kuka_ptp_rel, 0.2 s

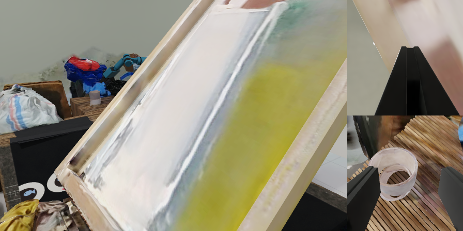R joints 158 -35 34 61 45 -58 -133, 647 -858 792, 63 -36 -69, -59 -79 -14, 46. L joints 60 -52 -32 -81 100 66 -119, 287 766 1381, 86 -14 49, 47 58 -67, 0. Camera 940 1679 1394, -32 -88 -34, -94 34 0

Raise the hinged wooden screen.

R: GRIP(47.2)
L: PTP_REL {A1 -6.51, A2 2.43, A3 4.68, A4 -3.12, A5 -6.93, A6 -1.56, A7 3.96}
